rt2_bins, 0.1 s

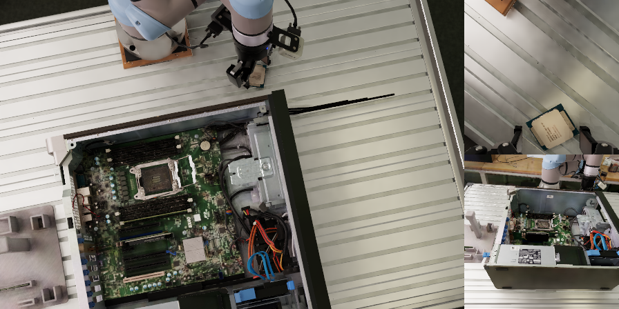R 145 204 29, 20 3 -98, -62 78 -10, 66. Camera 502 85 1335, -14 3 -99, 19 98 0

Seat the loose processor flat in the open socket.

0 128 128 127 126 132 141 63
